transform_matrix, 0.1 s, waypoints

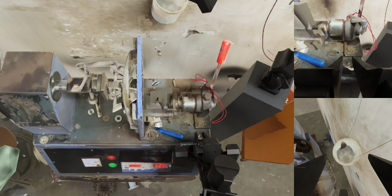R 350 -310 282, 76 0 -65, 0 -100 0, 86. L 144 -21 33, 45 -73 -51, -86 -52 0, 16. Camera 228 166 757, 15 -29 -95, -88 -48 0
right matrix: 0.651 -0.005 0.759 0.350 -0.003 -1.000 -0.003 -0.310 0.759 0.000 -0.651 0.282; gripper: 0.086
left matrix: 0.262 -0.855 0.447 0.144 -0.439 -0.518 -0.734 -0.021 0.859 -0.004 -0.511 0.033; gripper: 0.016

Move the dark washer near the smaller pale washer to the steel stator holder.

right matrix: 0.650 -0.005 0.760 0.350 -0.003 -1.000 -0.004 -0.310 0.760 0.000 -0.650 0.283
left matrix: 0.259 -0.863 0.434 0.134 -0.436 -0.506 -0.745 -0.027 0.862 0.004 -0.507 0.025; gripper: 0.010
